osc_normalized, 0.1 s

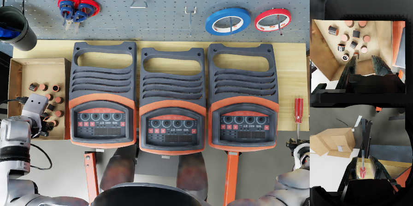R 130 -433 13, 32 -21 -92, 5 98 -21, 27. L 158 348 63, 8 -3 -100, -23 -97 1, 34. Camera 153 0 855, 10 2 -99, 3 -100 -2

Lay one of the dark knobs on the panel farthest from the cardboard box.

[0.004, -0.004, 0.006, 0.004, 0.000, 0.005, 0.30, 0.011, -0.009, -0.067, -0.003, -0.004, 0.000, 0.19]
